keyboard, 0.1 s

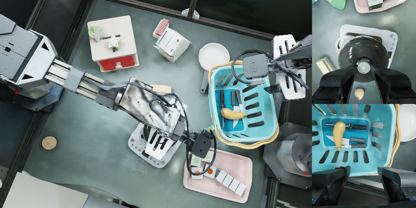R 312 526 197, -1 100 8, -9 -9 99, 46. L 21 591 59, -1 100 1, -46 0 -89, 25. Camera 719, 1 97 23, 100 -1 0

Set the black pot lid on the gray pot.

L> x25
